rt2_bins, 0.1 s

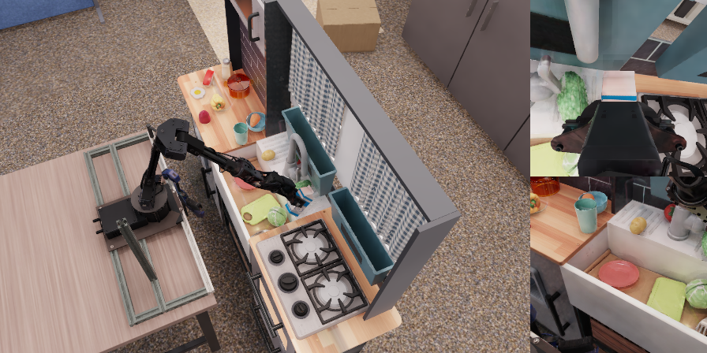R 388 -166 69, 68 -29 -68, -8 -94 32, 37. Camera 27 -741 1214, 22 50 -84, 91 -42 -1

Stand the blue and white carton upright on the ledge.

0 128 128 126 130 115 133 255
